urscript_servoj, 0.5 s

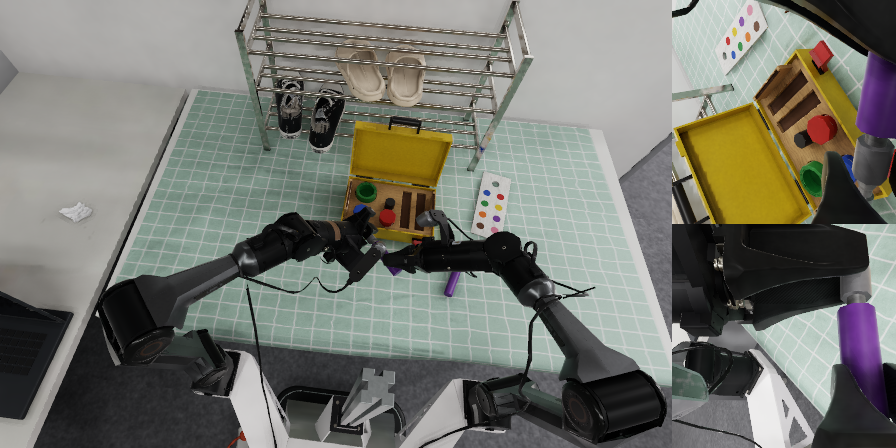R joints 19 76 -48 64 57 -39, 219 -54 211, 11 82 -56, 48 -54 -69, 21. L joints -47 79 -61 -3 28 93, 266 0 215, 47 -55 -69, -45 52 -72, 32. Camera -117 40 910, 50 3 -87, 11 -99 3
servoj([0.3327, 1.3190, -0.8452, 1.1099, 0.9952, -0.6865]) # right
rq_move(202) # right
servoj([-0.8175, 1.3851, -1.0647, -0.0548, 0.4972, 1.6201]) # left
rq_move(174) # left

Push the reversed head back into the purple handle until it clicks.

rq_move(255) # right
servoj([-0.8161, 1.3873, -1.0690, -0.0355, 0.5070, 1.5987]) # left
rq_move(173) # left
